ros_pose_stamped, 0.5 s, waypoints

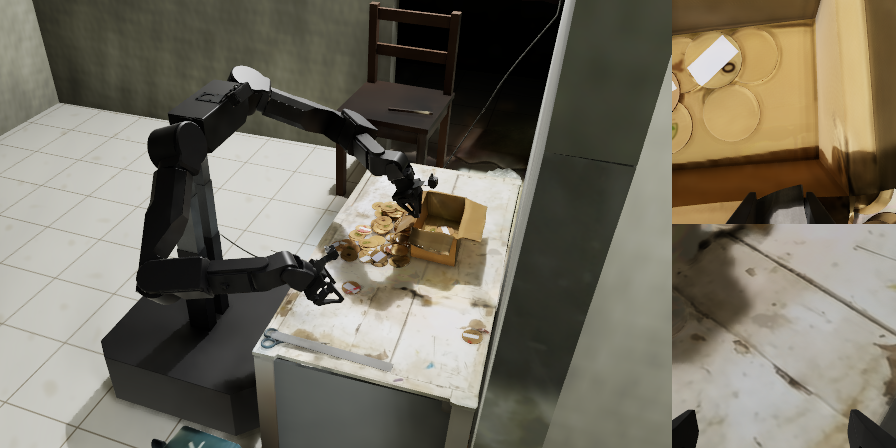R 480 -289 141, 60 47 -65, 61 -79 0, 67. L 593 142 142, 44 -3 -90, -7 -100 0, 22. Camera 899 -1472 1210, -27 78 -56, 94 33 0
right_pose: {position: {x: 0.4802, y: -0.2894, z: 0.1412}, orientation: {x: -0.860, y: -0.294, z: -0.395, w: 0.136}}
right_gripper: {position: 0.0669}
left_pose: {position: {x: 0.5933, y: 0.1417, z: 0.1419}, orientation: {x: 0.973, y: -0.033, z: 0.227, w: 0.008}}
left_gripper: {position: 0.0221}

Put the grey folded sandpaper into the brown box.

right_pose: {position: {x: 0.4802, y: -0.2893, z: 0.1410}, orientation: {x: -0.860, y: -0.293, z: -0.395, w: 0.136}}
right_gripper: {position: 0.0678}
left_pose: {position: {x: 0.6566, y: 0.1977, z: 0.1399}, orientation: {x: 0.975, y: 0.026, z: 0.220, w: -0.007}}
left_gripper: {position: 0.0179}
